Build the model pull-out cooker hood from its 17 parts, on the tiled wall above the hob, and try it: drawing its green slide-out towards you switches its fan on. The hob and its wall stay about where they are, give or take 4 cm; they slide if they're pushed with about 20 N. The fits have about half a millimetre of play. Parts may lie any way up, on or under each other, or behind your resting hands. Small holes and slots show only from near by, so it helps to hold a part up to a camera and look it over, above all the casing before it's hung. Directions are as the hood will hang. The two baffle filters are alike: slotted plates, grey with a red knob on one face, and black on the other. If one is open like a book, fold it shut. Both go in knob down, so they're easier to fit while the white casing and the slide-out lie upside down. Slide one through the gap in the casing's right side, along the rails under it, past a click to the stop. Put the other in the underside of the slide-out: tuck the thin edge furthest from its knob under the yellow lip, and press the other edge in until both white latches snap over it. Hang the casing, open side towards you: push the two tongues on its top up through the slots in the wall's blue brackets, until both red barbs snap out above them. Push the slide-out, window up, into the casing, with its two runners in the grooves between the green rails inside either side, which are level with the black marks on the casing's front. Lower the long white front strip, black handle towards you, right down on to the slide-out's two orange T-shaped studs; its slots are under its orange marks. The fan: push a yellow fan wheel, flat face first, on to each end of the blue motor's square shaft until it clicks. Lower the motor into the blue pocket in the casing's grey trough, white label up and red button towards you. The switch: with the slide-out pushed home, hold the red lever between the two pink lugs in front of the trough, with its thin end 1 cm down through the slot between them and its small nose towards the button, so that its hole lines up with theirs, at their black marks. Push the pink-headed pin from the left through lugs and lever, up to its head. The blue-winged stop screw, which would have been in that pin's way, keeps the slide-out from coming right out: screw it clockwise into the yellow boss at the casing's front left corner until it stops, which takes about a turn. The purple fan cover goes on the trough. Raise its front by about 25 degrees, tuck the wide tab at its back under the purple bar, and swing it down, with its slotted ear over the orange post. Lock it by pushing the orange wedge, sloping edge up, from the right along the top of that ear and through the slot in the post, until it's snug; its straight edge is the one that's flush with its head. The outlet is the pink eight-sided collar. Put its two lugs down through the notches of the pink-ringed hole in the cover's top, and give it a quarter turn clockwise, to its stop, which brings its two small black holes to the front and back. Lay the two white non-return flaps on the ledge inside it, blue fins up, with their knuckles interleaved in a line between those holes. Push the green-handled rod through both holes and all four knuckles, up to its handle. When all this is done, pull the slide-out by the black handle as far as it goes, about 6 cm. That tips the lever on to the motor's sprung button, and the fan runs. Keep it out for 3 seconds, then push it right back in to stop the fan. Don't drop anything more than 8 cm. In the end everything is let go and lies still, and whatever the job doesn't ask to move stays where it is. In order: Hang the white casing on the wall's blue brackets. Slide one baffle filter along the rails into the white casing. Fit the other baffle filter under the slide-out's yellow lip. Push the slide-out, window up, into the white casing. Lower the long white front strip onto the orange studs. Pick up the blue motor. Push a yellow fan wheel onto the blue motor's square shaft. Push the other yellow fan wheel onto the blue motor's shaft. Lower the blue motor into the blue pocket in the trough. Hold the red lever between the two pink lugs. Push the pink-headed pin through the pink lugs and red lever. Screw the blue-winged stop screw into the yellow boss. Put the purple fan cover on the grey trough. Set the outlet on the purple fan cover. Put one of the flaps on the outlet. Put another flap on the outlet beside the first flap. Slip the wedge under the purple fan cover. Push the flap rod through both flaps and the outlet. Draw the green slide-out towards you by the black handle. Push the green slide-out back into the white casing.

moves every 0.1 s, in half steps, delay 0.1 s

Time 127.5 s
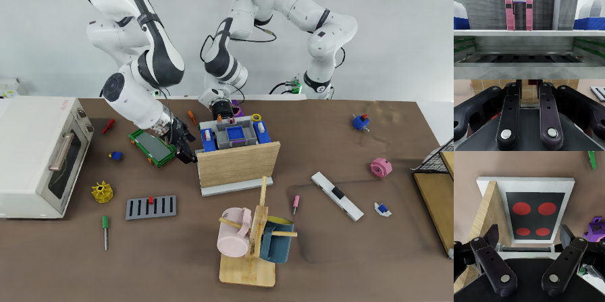C554 R479691387549587510480500598081e408586483 L507690395519500402402500481022e541650556

L526504509
L526504507
L528504507
L528504507
